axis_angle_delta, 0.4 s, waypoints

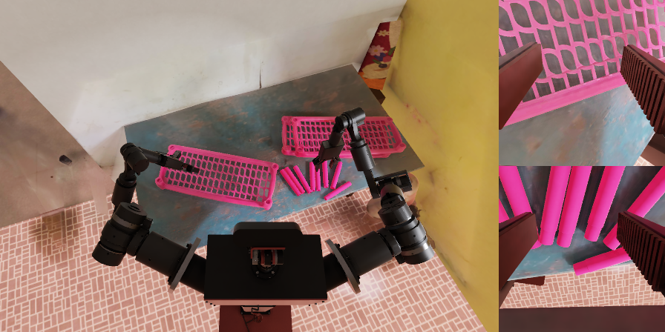R 476 -332 136, -4 -3 -100, 22 -97 2, 65. L 430 308 220, 25 -46 -85, -49 -82 30, 63. Camera -196 45 1408, 47 0 -88, 0 -100 0

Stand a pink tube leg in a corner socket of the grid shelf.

right position: 1.6 8.5 -5.6; rotation: 0.04 0.26 0.97 9.4; gripper: 4.7
left position: 4.3 -11.1 -0.3; rotation: -0.48 -0.76 -0.43 28.5; gripper: 6.0
